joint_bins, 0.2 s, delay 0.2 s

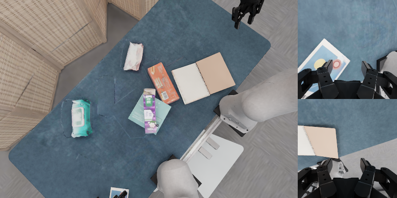R joints -11 -5 -27 -131 -9 97 -55, 270 -499 233, -46 20 -86, -40 -92 0, 59. L joints 58 7 10 -154 -10 129 42, 116 491 48, -9 -52 -85, -15 -84 53, 60. Camera 232 166 956, 13 -13 -98, -71 -70 -1

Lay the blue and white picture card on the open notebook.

128 128 128 128 128 128 128 177 131 127 130 127 131 128 132 180
